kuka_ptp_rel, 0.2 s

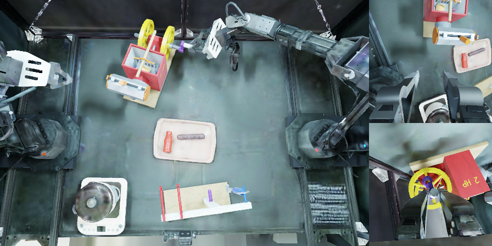R joints -48 20 9 52 38 123, 317 -21 120, 3 69 -72, -91 32 26, 13. L joints 31 -41 19 -2 94 135, 100 301 336, 12 -29 -95, -27 -93 25, 33. Camera -122 33 850, 22 -4 -97, -1 -100 4

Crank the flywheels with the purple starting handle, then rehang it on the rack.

R: PTP_REL {A1 0.21, A2 -0.23, A3 -0.06, A4 -0.75, A5 0.11, A6 0.36}
R: GRIP(0.0)
L: GRIP(34.0)
